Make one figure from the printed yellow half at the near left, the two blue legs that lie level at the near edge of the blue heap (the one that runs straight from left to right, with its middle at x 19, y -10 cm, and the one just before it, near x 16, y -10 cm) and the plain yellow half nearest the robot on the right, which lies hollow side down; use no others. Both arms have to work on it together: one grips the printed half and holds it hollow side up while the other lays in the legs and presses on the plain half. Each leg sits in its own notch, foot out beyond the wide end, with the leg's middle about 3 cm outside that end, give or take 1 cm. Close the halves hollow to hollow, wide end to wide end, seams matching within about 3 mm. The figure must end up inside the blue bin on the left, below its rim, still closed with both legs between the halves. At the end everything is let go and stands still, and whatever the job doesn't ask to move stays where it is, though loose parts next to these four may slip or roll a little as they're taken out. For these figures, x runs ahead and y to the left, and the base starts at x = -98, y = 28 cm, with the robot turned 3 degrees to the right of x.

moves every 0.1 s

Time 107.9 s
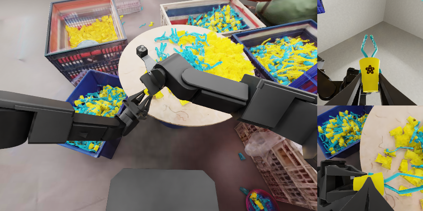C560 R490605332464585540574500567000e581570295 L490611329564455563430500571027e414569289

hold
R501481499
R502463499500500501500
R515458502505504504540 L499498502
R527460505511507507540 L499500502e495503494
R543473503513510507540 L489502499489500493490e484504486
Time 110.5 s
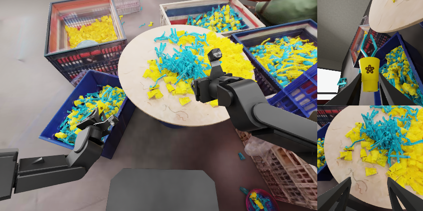C560 R534599329476567570595500532059e613573268 L437630317487530594554582481027e388573256

L475516483490483477490
L474519484493482479490
L473521486496481480490
L475527487499478482490
L477530489501476483490
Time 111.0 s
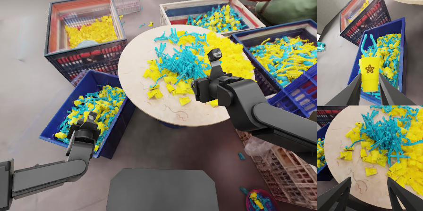C560 R534599329476567570595500532059e613573268 L422642312468548582585553501027e388577247

L482540491503474484490e525538462
L476543491505472487490e533541459
L472549488504469488490
L470549487504469490490
L470549488505468490490
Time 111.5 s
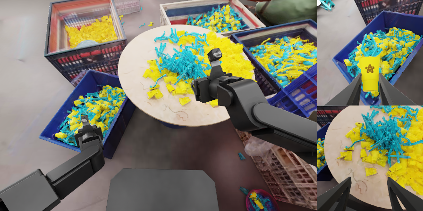C560 R534599329476567570595500532059e613573268 L412661311445552566583527548027e404595234

L469550486504468490490
L469552483502468489490
L468551484502468489490
L470546490503471491490
L474543495503474492490
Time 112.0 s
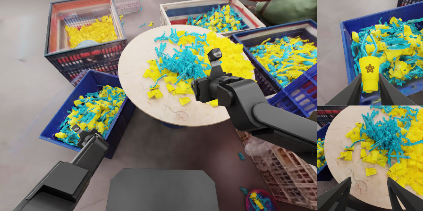C560 R534599329476567570595500532059e613573268 L399685307431562539552504585027e423604236

L479545490500480494490
L482546486498484496490
R500488500 L488534483496490498490
R500500500 L494530483495495499490
R498489501 L497523485496497500490e505496531
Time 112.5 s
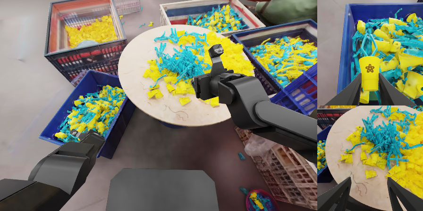C560 R534596329476566571595500532059e613573269 L392699307430565528536498593027e428601256

R502501497 L499518484494497500490e504505514
R499501500 L502516491
R501512499 L503517492
R501516499 L504517495
R501500499 L502516496
